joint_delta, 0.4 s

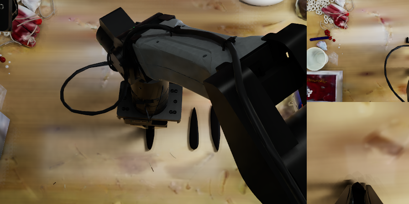R joints 37 109 68 -50 -1 40, 260 19 18, -3 1 -100, -5 -100 -1, 14. L joints 12 77 99 -84 5 12, 276 225 321, 49 1 -87, -1 -100 -2, 98. Camera -17 0 693, 43 2 -90, 2 -100 -1

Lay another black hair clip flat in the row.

R500499500500500500513
